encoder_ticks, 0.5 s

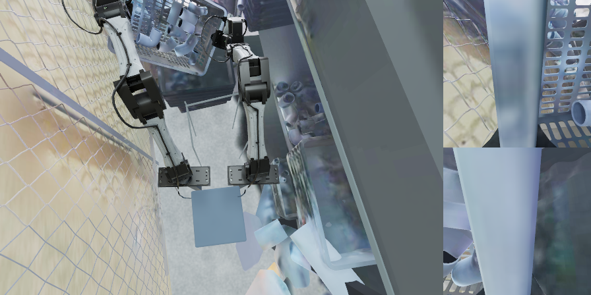R joints 6 147 109 5 -27 27, 645 7 178, 69 53 -50, 16 -78 -60, 11. L joints 19 127 127 -35 -4 35, 583 358 404, 76 34 -56, 1 -86 -51, 11. Camera -98 14 1027, 24 -3 -97, -3 -100 2
2120,3723,3286,2100,1746,2355,11,2269,3490,3497,1654,2002,2449,11

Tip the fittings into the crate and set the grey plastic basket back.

2141,3835,3355,2388,1886,2424,0,2288,3532,3414,1994,2159,2465,0
